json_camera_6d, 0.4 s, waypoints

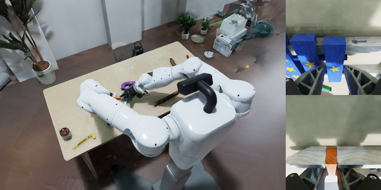R -150 20 1363, -71 43 56, -1 78 -62, 12. L -162 105 1276, 50 54 68, 0 -78 62, 27. Camera 1099, 0 -62 -78
{"right": {"position": [-0.150, 0.020, 1.363], "rotation": [0.703, 0.448, 0.552, -0.012, 0.783, -0.621], "gripper": 0.012}, "left": {"position": [-0.162, 0.105, 1.276], "rotation": [-0.866, 0.311, 0.392, 0.001, -0.781, 0.624], "gripper": 0.027}}

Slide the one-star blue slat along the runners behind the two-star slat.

{"right": {"position": [-0.150, 0.020, 1.363], "rotation": [0.703, 0.448, 0.552, -0.013, 0.784, -0.620], "gripper": 0.000}, "left": {"position": [-0.162, 0.105, 1.277], "rotation": [-0.870, 0.305, 0.388, 0.002, -0.784, 0.621], "gripper": 0.042}}
